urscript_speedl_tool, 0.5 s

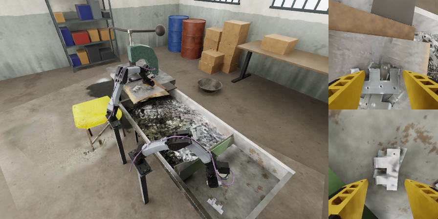R 326 1039 543, 22 97 8, 0 9 -100, 73. L -142 847 1465, 43 88 22, 71 -17 -69, 72. Camera 1067, 0 62 78, 100 0 0

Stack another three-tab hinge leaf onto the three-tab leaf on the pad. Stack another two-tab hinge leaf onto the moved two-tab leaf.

speedl(in_tool([0.000, 0.002, 0.001, -0.01, 0.00, 0.00]), a=5) # right
rq_move(55) # right
speedl(in_tool([-0.002, 0.000, 0.003, -0.01, 0.00, 0.00]), a=5) # left
rq_move(56) # left
